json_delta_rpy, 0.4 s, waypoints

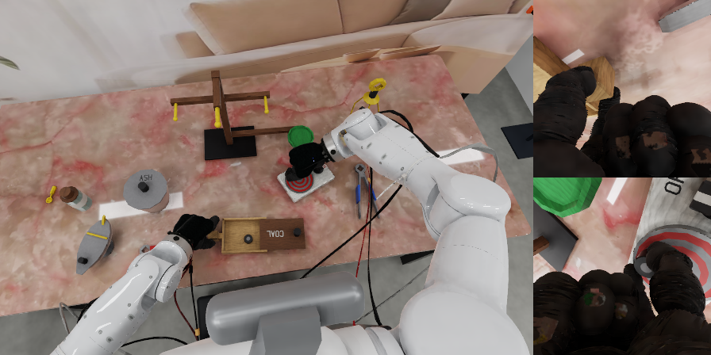R 467 -185 48, 0 6 -100, 0 -100 -6, 20, tips 14 -128 198, 10 -163 195, 8 -122 130, 21 -121 123, 31 -118 111. L 319 88 25, -14 -50 -86, 99 -4 -14, 21, tips -4 125 187, -7 163 190, -1 122 125, 9 123 120, 18 125 100. Camera 78 -32 914, 40 -7 -91, -17 -99 0

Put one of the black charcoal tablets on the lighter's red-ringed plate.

{"right": {"position": {"x": -0.4, "y": 0.4, "z": -0.7}, "rotation": {"roll": 0.0, "pitch": 0.3, "yaw": -0.1}, "grip": 0.37, "thumb": {"thumb_x": -5.0, "thumb_y": 4.4, "thumb_z": 2.5}, "index": {"index_x": -3.1, "index_y": -6.4, "index_z": 3.1}}, "left": {"position": {"x": 0.0, "y": -0.1, "z": 0.0}, "rotation": {"roll": 0.0, "pitch": 0.0, "yaw": -0.1}, "grip": 0.00, "thumb": {"thumb_x": -0.2, "thumb_y": -0.1, "thumb_z": 0.1}, "index": {"index_x": 0.0, "index_y": 0.1, "index_z": 0.0}}}
